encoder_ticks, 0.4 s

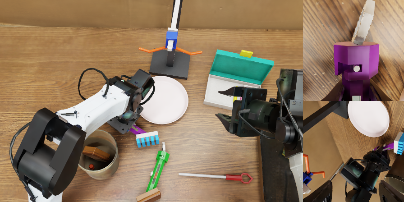R joints -3 66 72 -59 -34 94, 290 -174 286, 54 51 -66, -81 10 -58, 51. L joints -31 117 81 -53 -10 -87, 344 75 36, 12 12 -99, 82 -57 3, 24. Camera -2 -2 867, 46 -1 -89, 1 -100 1
2009,2803,2864,1374,1660,3118,51,1700,3377,2973,1449,1935,1057,24

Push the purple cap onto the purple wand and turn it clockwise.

2009,2803,2864,1374,1660,3118,52,1694,3399,2962,1447,1914,1056,50
